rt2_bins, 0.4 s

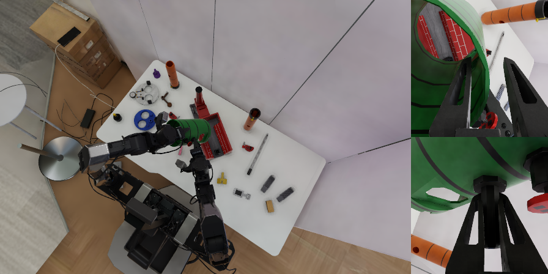R 361 17 273, 68 65 -34, 15 33 93, 14. L 373 77 325, 74 -24 -63, 39 -61 69, 30. Camera 165 -159 1323, 22 14 -97, 53 -85 0

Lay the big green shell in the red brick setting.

0 128 128 128 128 129 128 255 128 128 128 128 128 128 255
